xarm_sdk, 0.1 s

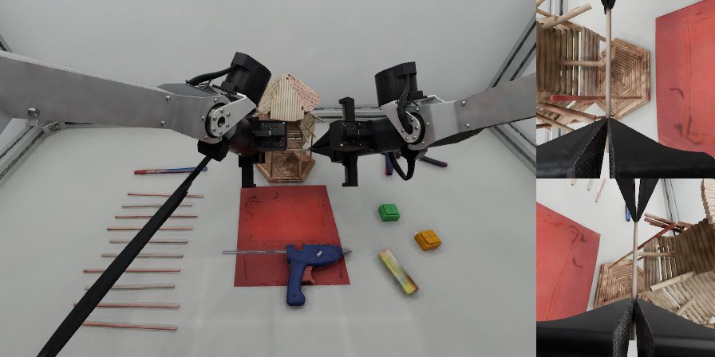R 461 -104 119, 50 63 -60, 77 0 64, 4. L 459 12 121, 62 -25 -74, -77 0 -64, 3. Camera 37 -3 475, 69 0 -72, -1 -100 -1
right.set_servo_cartesian([461.1, -103.6, 119.1, 132.9, -28.8, 117.6])
right.set_gripper_position(34)
left.set_servo_cartesian([459.3, 11.6, 121.1, -139.2, -11.2, -99.5])
left.set_gripper_position(31)

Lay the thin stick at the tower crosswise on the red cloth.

right.set_servo_cartesian([457.9, -104.1, 119.4, 133.0, -28.9, 117.9])
right.set_gripper_position(0)
left.set_servo_cartesian([456.0, 11.2, 121.2, -139.2, -11.3, -99.6])
left.set_gripper_position(231)
